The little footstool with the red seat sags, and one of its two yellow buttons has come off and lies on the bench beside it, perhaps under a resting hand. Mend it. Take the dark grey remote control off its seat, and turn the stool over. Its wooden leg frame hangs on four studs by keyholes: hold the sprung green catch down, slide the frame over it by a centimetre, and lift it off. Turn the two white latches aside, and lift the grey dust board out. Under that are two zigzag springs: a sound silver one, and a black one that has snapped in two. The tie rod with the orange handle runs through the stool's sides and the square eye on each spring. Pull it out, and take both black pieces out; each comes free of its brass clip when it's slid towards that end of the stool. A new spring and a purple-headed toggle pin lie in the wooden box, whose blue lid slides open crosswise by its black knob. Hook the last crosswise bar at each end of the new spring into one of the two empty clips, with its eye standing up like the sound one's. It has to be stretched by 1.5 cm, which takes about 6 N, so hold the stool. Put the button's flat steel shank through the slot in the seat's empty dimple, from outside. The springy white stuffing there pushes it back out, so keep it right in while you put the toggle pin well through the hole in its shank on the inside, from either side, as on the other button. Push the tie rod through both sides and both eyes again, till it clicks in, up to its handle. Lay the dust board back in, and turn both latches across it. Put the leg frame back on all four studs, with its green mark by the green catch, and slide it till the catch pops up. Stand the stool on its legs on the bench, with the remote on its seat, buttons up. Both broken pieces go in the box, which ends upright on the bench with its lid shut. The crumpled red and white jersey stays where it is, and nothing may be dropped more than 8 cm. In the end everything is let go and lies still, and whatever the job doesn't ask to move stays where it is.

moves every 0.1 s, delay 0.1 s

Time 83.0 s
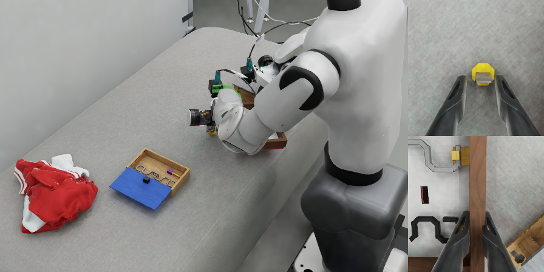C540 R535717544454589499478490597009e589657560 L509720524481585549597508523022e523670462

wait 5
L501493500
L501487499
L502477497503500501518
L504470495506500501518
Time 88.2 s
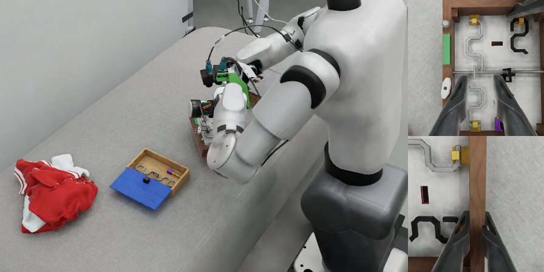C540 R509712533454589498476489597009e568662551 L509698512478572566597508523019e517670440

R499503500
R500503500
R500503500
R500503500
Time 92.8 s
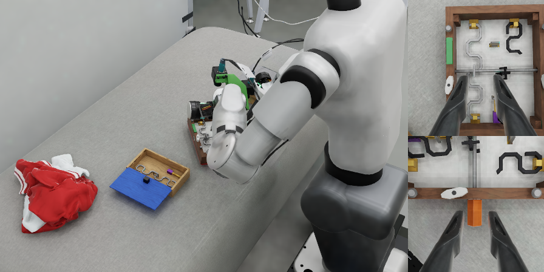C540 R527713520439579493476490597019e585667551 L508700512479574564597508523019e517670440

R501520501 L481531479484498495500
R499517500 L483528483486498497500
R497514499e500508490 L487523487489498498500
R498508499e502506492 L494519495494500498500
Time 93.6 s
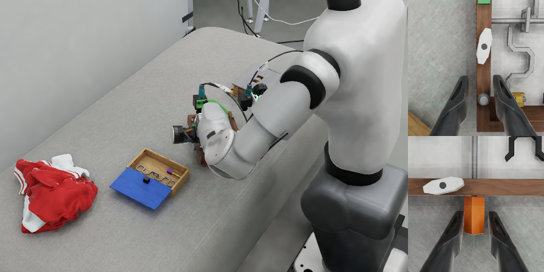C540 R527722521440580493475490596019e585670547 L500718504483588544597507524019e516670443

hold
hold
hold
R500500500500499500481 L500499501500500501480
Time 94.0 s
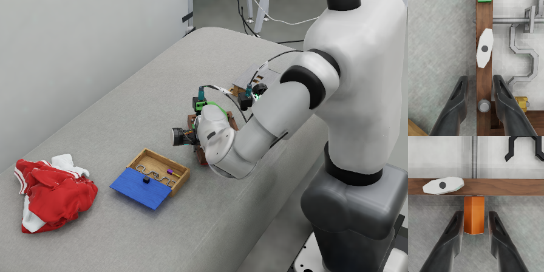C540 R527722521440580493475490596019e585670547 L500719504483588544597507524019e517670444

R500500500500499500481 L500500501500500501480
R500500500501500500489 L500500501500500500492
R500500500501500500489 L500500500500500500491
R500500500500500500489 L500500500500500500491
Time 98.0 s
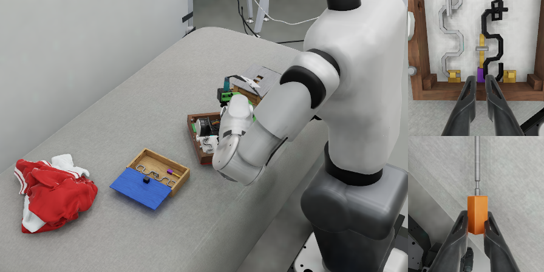C540 R558723529440580493475490596012e607660553 L515713504482589541597508525009e520672441

L504500501
hold
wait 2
L497503506497499499500
L494506513495498498500
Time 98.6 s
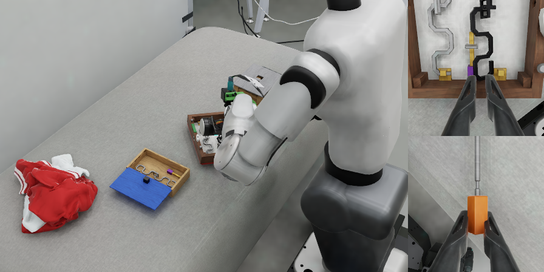C540 R558723529440580493475490596012e607660553 L516714504483590540597508525009e520672443

L491507518495497498500
L490509520494497498500
L493509514496499498500
L497509507
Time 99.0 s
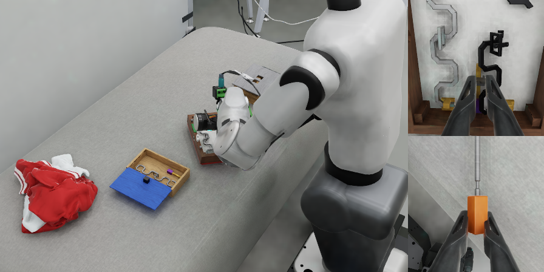C540 R558723529440580493475490596012e607660553 L513717510484593532596507528009e520672452

L498510503
L499510502
L500506501
L502502500
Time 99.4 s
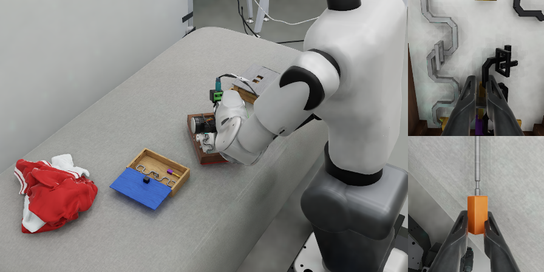C540 R558723529440580493475490596012e607660553 L512721512484594531596507528009e521672455

hold
hold
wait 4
L500500500500500500491
L500500500500500500491
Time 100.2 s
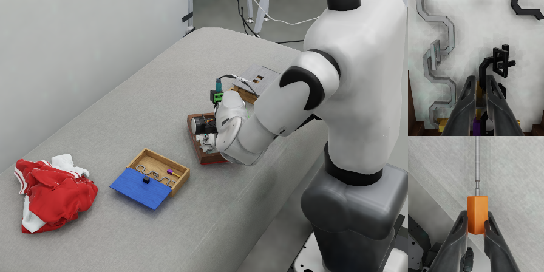C540 R558723529440580493475490596012e607660553 L512722512485594531596507528007e522672455

hold
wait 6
L500496500
L500493499
L499492498
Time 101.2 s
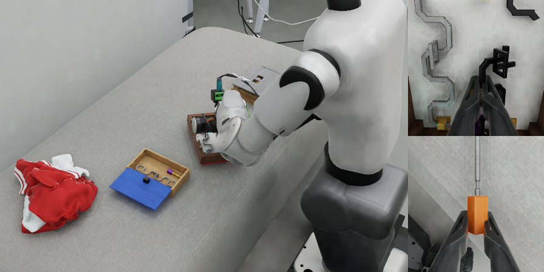C540 R558723529440580493475490596012e607660553 L513721512485594531596506527004e521672455

L498491499
L498494500
L498498500
L498499499
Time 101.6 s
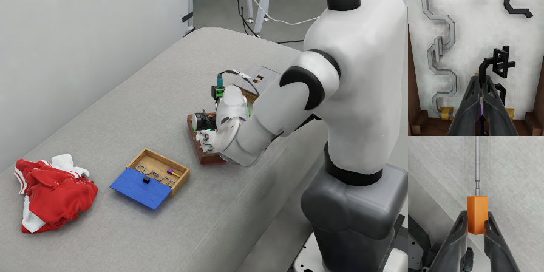C540 R558723529440580493475490596012e607660553 L513718512485594531596506527004e521672454

L498499499
hold
hold
L499494499
L499488499
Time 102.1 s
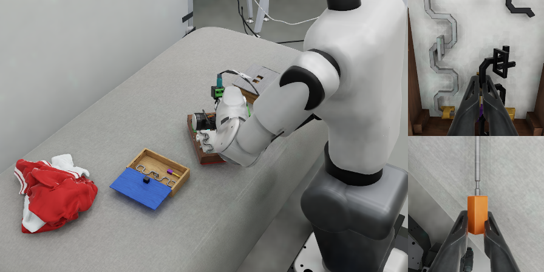C540 R558723529440580493475490596012e607660553 L512718512485594531596506527004e520671453

L488484490501492499496
L476483481502485498497
L465491473502479497497
L458497469502475496497
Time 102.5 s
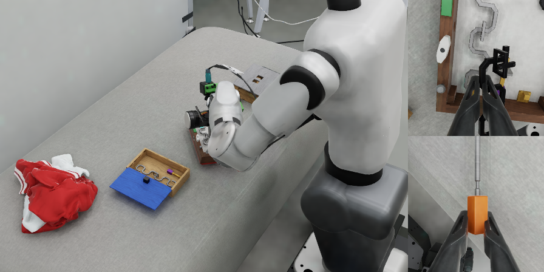C540 R558723529440580493475490596012e607660553 L505712506482594530590504542004e517670448

L457499468502474495497
L456500467501473495497
L460500470501476497497
L465500474501479497497
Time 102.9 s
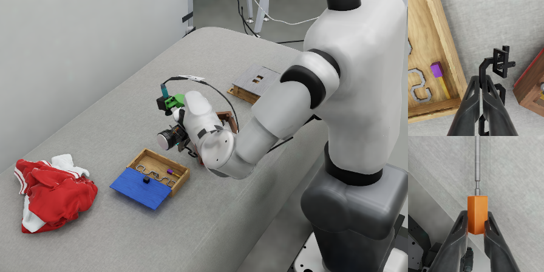C540 R558723529440580493475490596012e607660553 L487711493478594525568496574004e515668441

L477500482501485497497
L484499490501491499497
L492499495500496500497e503503502
L498499499e504503502
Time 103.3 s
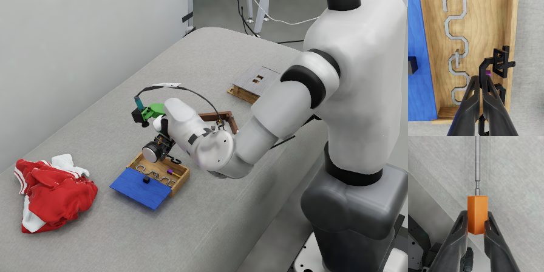C540 R558723529440580493475490596012e607660553 L478711486476595521552494585004e514667440

L502501501
hold
hold
L496504504
L491508509
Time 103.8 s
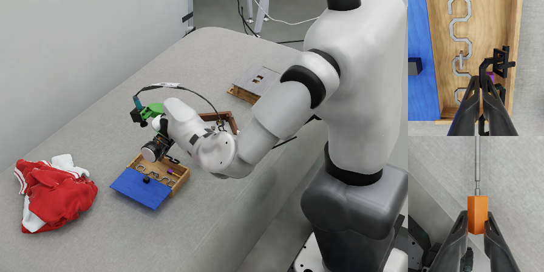C540 R558723529440580493475490596012e607660553 L477711486476595521551494586004e514668441

L486511513
L483514515
L489514512
L496513507
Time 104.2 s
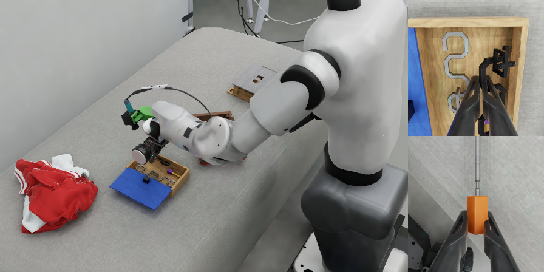C540 R558723529440580493475490596012e607660553 L471717491476595521551494586004e513666451

L498511504
L498508503
L498503502
hold
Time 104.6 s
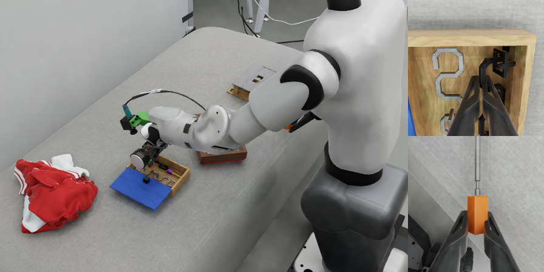C540 R558723529440580493475490596012e607660553 L470721492476595521551494586004e512665456

hold
hold
L500500501501500501514
L500500501501500501506
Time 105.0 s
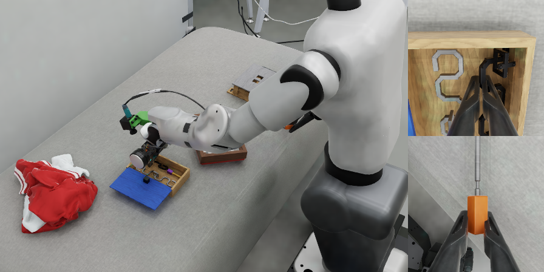C540 R558723529440580493475490596012e607660553 L470721492476595521552494585005e512664457

hold
hold
hold
hold
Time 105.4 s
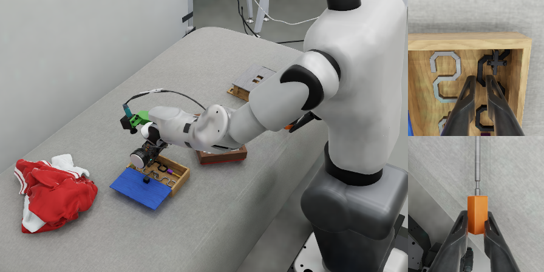C540 R558723529440580493475490596012e607660553 L470721492476595522552494585009e512665456

hold
L500492499
L501485498
L510482490498510499504
L518481483496519499500
L524486477494530500500
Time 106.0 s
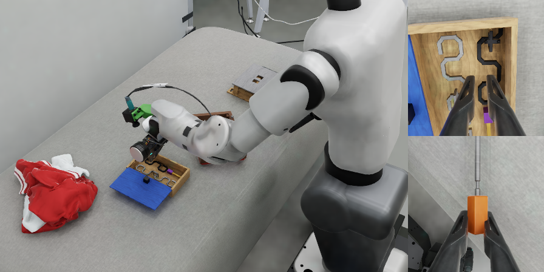C540 R558723529440580493475490596012e607660553 L473714490478595523560495580011e512666448

L527490475493539501500
L516496483495533501500
L505499493498526500500
L501499499500529500500
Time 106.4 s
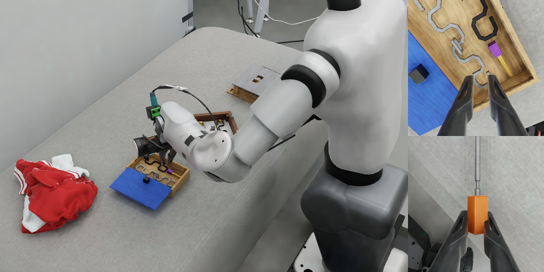C540 R558723529440580493475490596012e607660553 L481711482490597524591500542012e512664435

L500499500500533501500
L499499500500531502500
L498499500500528504500
L498499500502527509500
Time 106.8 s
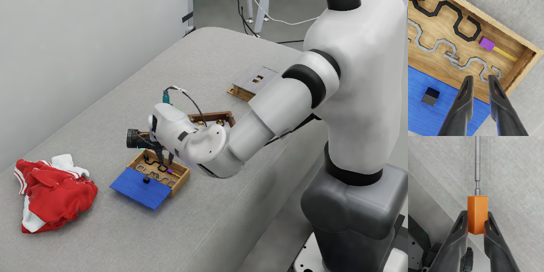C540 R558723529440580493475490596012e607660553 L482711482500596527600501496012e509661435

L499499500503528512500
L500500500500527515500
L498500500497526518500
L499500499490522518500
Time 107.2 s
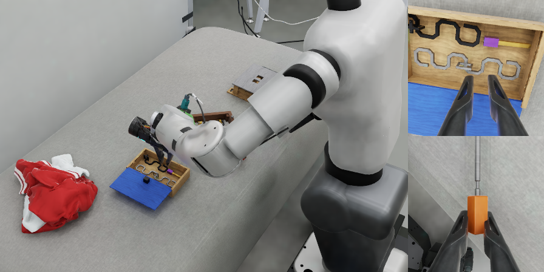C540 R558723529440580493475490596012e607660553 L481711482492595529588521456012e507658434

L499499498484519519500
L499498500486522515500
L499499502487526510500
L498498501496527499500
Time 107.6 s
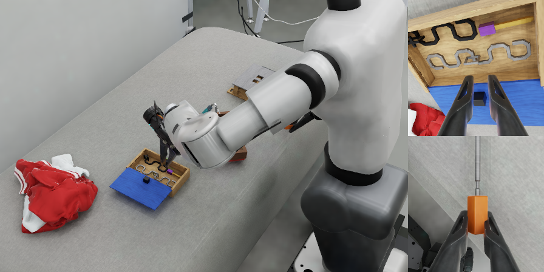C540 R558723529440580493475490596012e607660553 L482711481478596516562526426012e504654436

L499498502505526488500
L497498499507526485500
L500498499508527482500
L501498500506532483500e495491525
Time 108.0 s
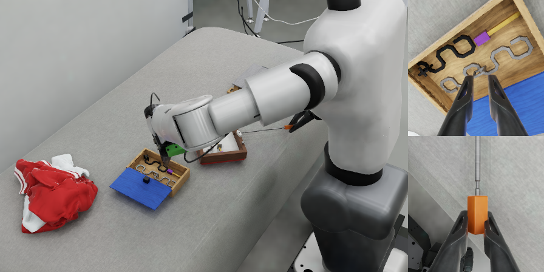C540 R558723529440580493475490596012e607660553 L482711482499596526536525410012e500647440

L500498499504537486500e497496533
L501498498499538495500e499498529
L502500498496537503500
L506503502493533513500
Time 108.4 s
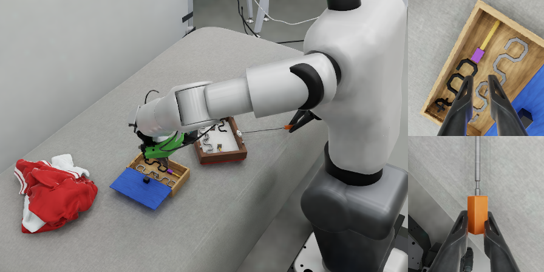C540 R558723529440580493475490596012e607660553 L483711482525594522492525403012e499645449

L511505503490532520500
L510502503493523516500
L506501502496513510500
L501500501498506505500
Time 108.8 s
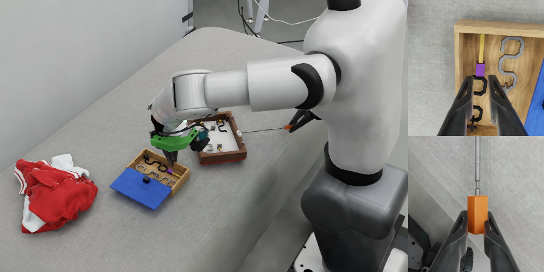C540 R558723529440580493475490596012e607660553 L486713482509600505452508413012e498642452

hold
hold
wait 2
L496505502
L493511504498501500500
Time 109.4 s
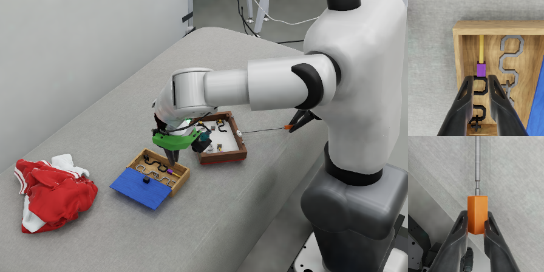C540 R558723529440580493475490596012e607660553 L486713483506600504449506414012e499642453

L494515503497502500500
L494516504
L497515503
L499513502
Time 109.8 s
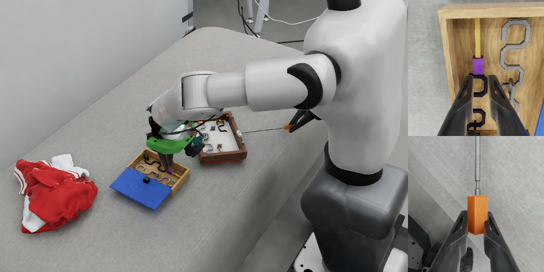C540 R558723529440580493475490596012e607660553 L483718485505600501448504415012e502648459

L499511501
L500511501
L501507500
L502503500
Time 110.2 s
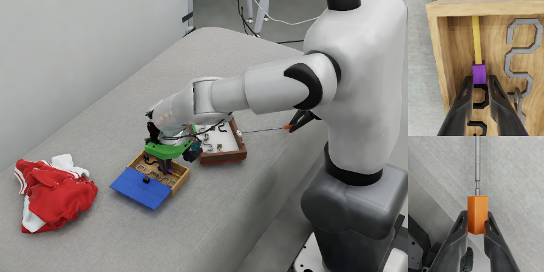C540 R558723529440580493475490596012e607660553 L482722485505600501448504415012e506653463

hold
hold
hold
hold
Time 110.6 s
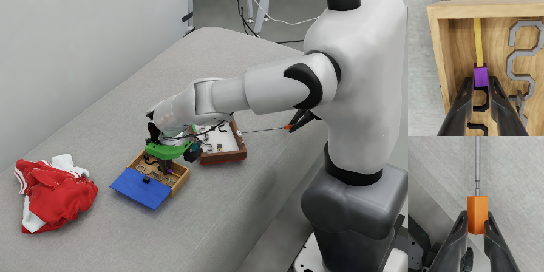C540 R558723529440580493475490596012e607660553 L482723486505600501448504415012e506654463

L501501499499500500487
L501501499499500500487
L500500499500500500493
L500500499500500500493
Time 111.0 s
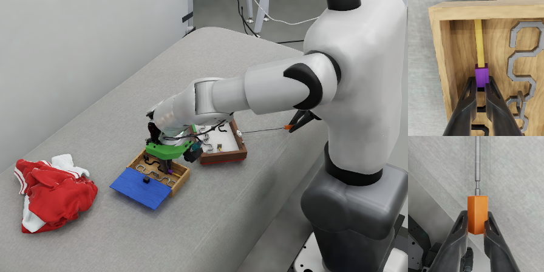C540 R558723529440580493475490596012e607660553 L482723486505600501448504415007e507654463

L500500499499500500493
hold
hold
hold
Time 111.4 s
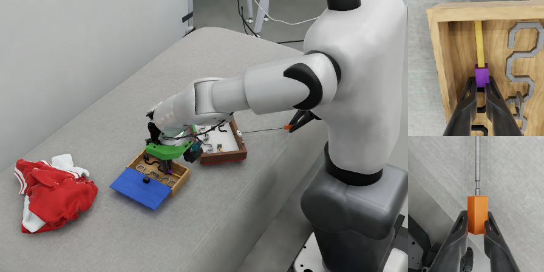C540 R558723529440580493475490596012e607660553 L482723485505600500447503415007e506653463

hold
L500495500
L500490500
L498474502502496501493
L499462503503492501493
L506469512508475503493
